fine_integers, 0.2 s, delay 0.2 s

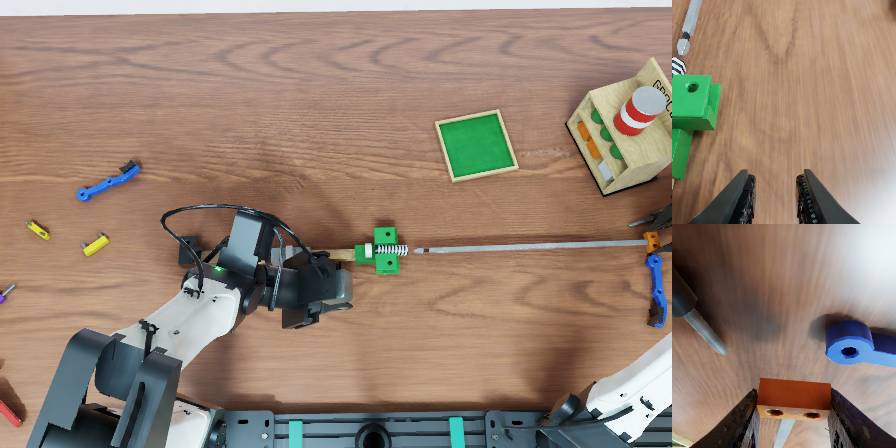R 292 -442 44, -3 42 -91, -99 -15 -4, 32. L 199 49 68, 0 -82 -58, -100 -2 3, 18. Camera 22 31 905, 33 3 -94, 0 -100 -4
29206,-44246,4424,-21281,18163,4373,3194,19918,4934,6771,16685,-16149,8339,1784

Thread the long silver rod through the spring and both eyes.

29309,-43720,4603,-21373,18069,4411,0,19918,4934,6772,16694,-16162,8320,1774
